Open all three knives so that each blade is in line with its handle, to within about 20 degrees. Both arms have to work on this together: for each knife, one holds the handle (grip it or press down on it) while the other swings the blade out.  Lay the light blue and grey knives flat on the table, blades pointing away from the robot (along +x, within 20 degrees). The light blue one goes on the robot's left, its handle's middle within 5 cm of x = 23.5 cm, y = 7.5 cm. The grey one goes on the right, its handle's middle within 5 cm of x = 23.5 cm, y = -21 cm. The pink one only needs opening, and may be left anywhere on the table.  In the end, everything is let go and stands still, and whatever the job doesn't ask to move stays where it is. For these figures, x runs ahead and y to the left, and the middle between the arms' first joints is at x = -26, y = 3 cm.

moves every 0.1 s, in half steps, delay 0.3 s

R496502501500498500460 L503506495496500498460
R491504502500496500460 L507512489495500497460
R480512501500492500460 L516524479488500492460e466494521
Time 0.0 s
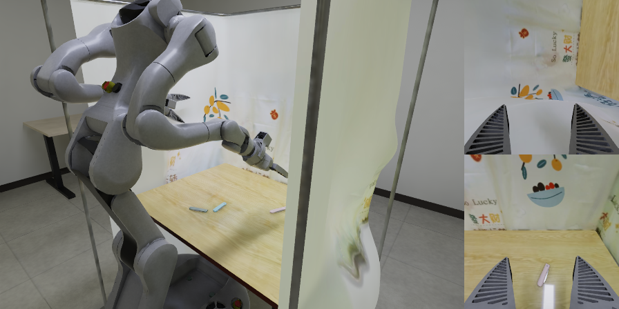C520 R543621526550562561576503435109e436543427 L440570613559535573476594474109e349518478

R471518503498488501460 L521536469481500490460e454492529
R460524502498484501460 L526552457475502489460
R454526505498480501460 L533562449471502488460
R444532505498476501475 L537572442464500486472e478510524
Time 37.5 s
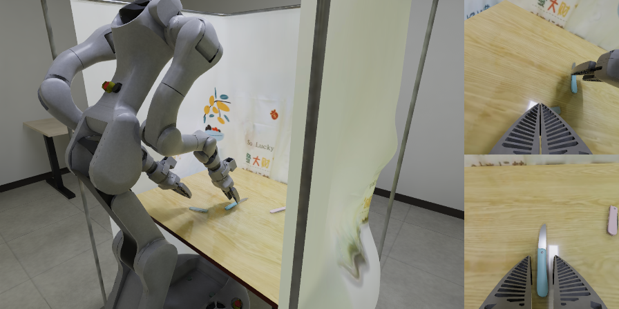C520 R500667549534586538573501431041e436553456 L450658542553574540581469450000e343533495

R500496506
R500496506
R500496506
R500496506
R500498506
R501498504
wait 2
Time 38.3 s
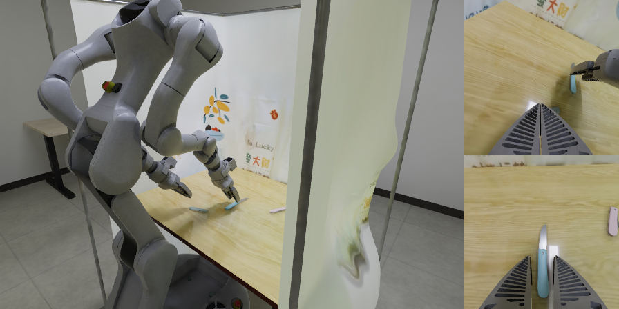C520 R500667550534586538573501431041e436553456 L450658542554574540580469449000e343533495

hold
R500502500
R499504498
R497508497
R498510494
R498512494e518510487
R498514491e521512485
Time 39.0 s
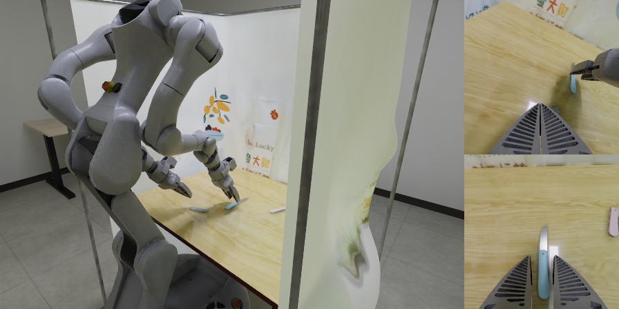C520 R500667550534586538573502431041e436553455 L450657542554574540580469449000e343533495

R505514493
R502512496
R499510498
R499508498
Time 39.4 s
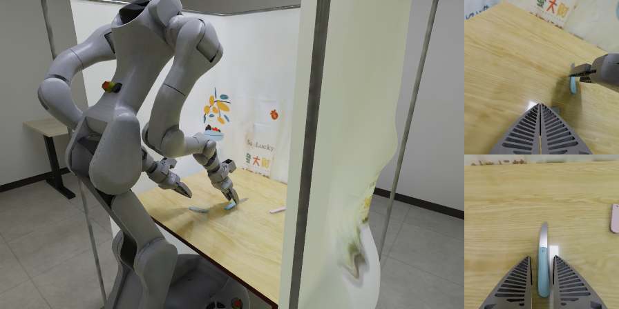C520 R500670549534586538573502431041e438554454 L450657542554574540580469449000e343533495

R496506495
R495506494e511506488
R491506492e512506487
R499506490
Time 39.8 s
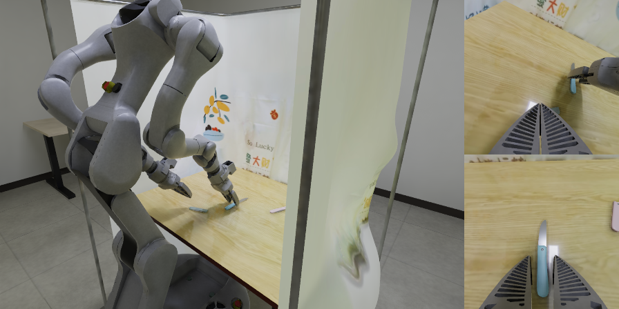C520 R499671549534586538572502431041e439554453 L450657542554574540580469449000e343533495

R499502496
R497502497
hold
hold
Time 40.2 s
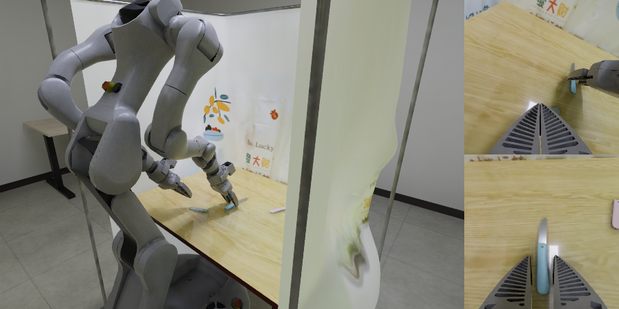C520 R499672548534586538573502431041e440555452 L450657542554574540580469449000e343533495

R497502497
R497502497
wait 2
R499500498498502501460
R500500500500502500460
R500500500500500500480
R502500499500500500483
R500500500500500500483
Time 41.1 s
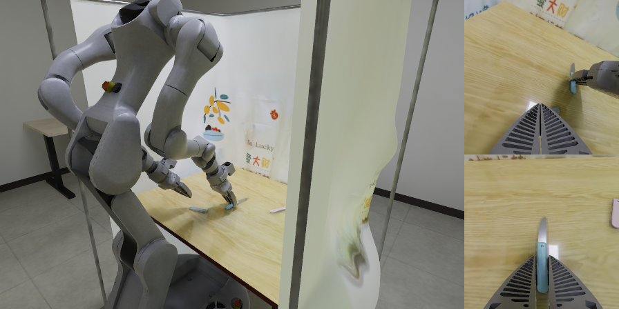C520 R498672548534586538572502431018e440555452 L450657542554574540580469449000e343533495

R500500500500500500483
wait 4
R501490504
R502480506
R505470527
R505466546499498498490
R515464576
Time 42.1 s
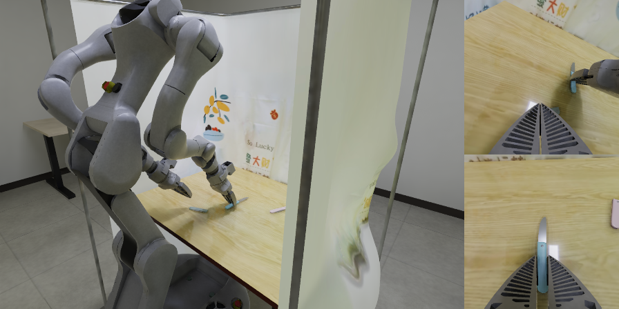C520 R499670548534586538572502431018e439555453 L450657542554574540580469449000e343533495

R521470593500496500490
R521476608e542524577
R522480615502496499490e548522585
R527488619
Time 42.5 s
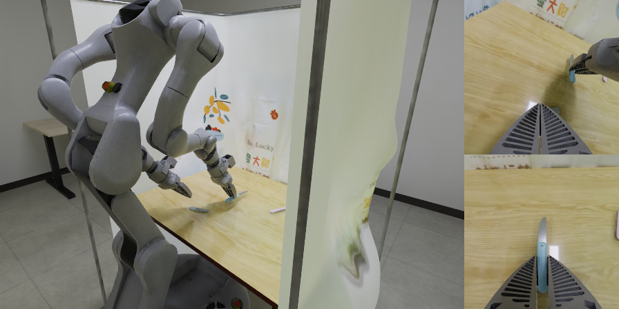C520 R499665560533587537573501432018e441556461 L450657542554574540580469449000e343533495

R523494620502496499490
R523500617
R527504609503498497490e562498589
R524512590e562498573
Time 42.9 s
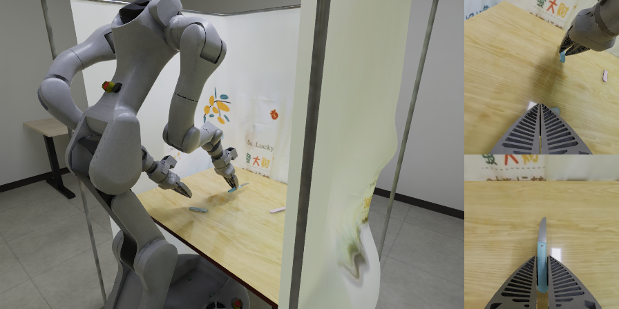C520 R501664581532587538575501434018e450558478 L450657542554574540580469449000e343533495

R530518572502498496490
R522520547
R509516532
R506510516e526502509
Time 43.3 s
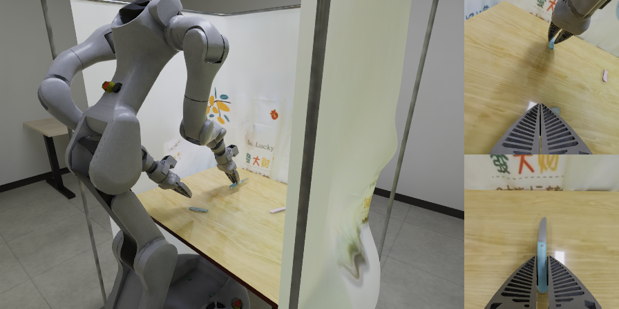C520 R505669598532586538576500435018e459557493 L450657542554574540580469449000e343533495

R505502509e524508501
R520500502
R513500502
R504498505
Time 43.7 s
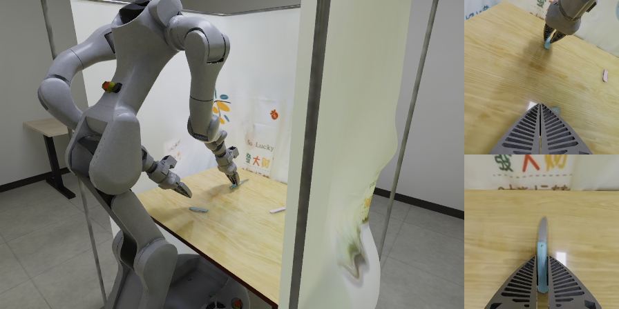C520 R505672601532586539576501435018e463557497 L450657542554574540580469449000e343533495

R504496505
R504496505
R504496505
R502496506
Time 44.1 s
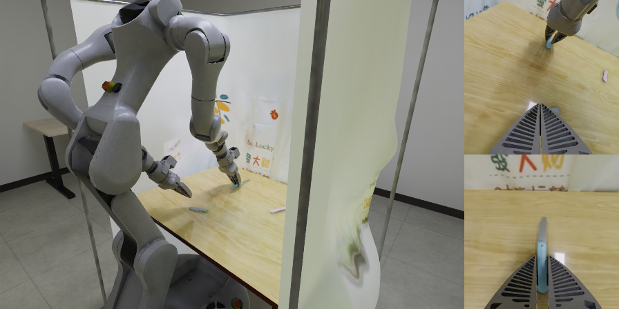C520 R506672601532586539576501435018e464557497 L450657542554574540580469449000e343533495

R502496506
R504496505
R502496506
R502496506
R504496505
R502496506
R501496504
R501496504
R501496504
R503498503
R503498503
R503498503
R503498503
R503498503
R501498504
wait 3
R498498501500500500526 L500502500
R498498501500500500525
R497490497500500500522 L500506500496498498500
R496480493e506512479 L500508503495498497500
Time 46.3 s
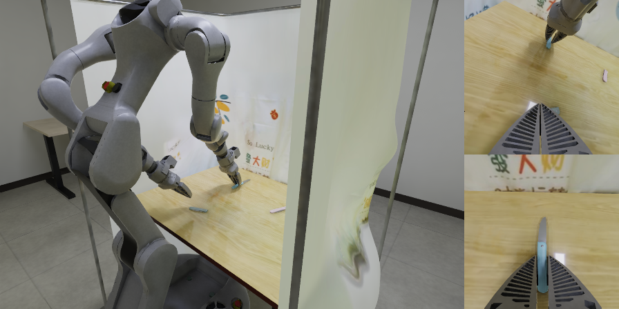C520 R506672601532586539576501435020e464557497 L450657542554574540580469449000e343533495

R481474469498496501500e497522450 L500510500492500496500
R480468449499494498500 L499512498492500496500
R458474426503490500500 L501510502490500495500
R442478410506484500500 L503512500490500495500
